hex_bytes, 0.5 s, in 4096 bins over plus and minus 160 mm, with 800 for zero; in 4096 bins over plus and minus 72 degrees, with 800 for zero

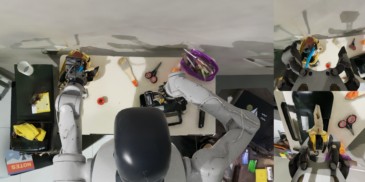R 136 1661 257, -18 98 -5, -23 1 97, 59. L -242 1511 374, 12 57 81, 99 -2 -13, 121. Camera 1758, 0 99 17, 100 0 0

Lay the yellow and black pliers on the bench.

8188097478037FC7FFD94800800800800800800000
